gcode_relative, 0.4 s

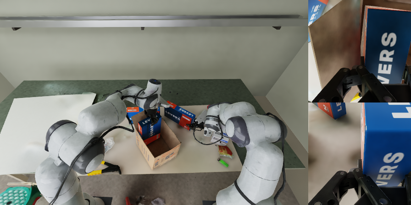R 624 -266 76, 51 63 -58, 77 -63 -1, 53. L 486 56 266, -5 11 -99, -79 -61 -3, 52. Camera -124 -3 1083, 70 3 -71, 3 -100 -1

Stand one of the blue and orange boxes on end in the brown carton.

T1 G91 G1 X1.8 Y1.9 Z70.5 A-11.5 B9.2 C-0.8 S12.9
T2 G91 G1 X2.9 Y-1.7 Z23.9 A-0.4 B-0.2 C-0.1 S60.5
